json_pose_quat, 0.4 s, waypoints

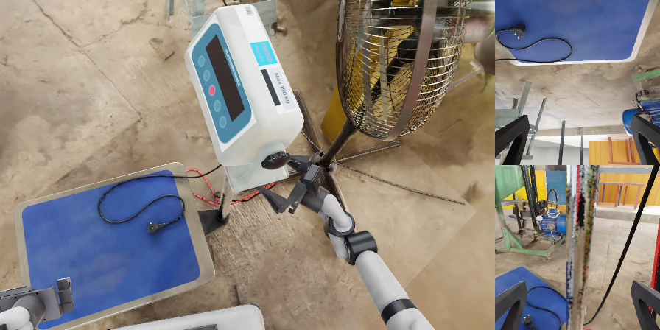R 435 -262 604, 66 76 -1, 76 -65 2, 89. L 279 253 507, 56 -2 -83, -3 100 -5, 89. Camera 111 -87 1440, 38 -14 -91, -17 -98 8
{"right": {"position": [0.435, -0.262, 0.604], "rotation": [0.285, -0.643, -0.303, -0.644], "gripper": 0.089}, "left": {"position": [0.279, 0.253, 0.507], "rotation": [0.293, -0.022, 0.956, -0.018], "gripper": 0.089}}

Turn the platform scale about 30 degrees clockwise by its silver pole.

{"right": {"position": [0.492, -0.204, 0.600], "rotation": [0.388, -0.594, -0.387, -0.590]}}
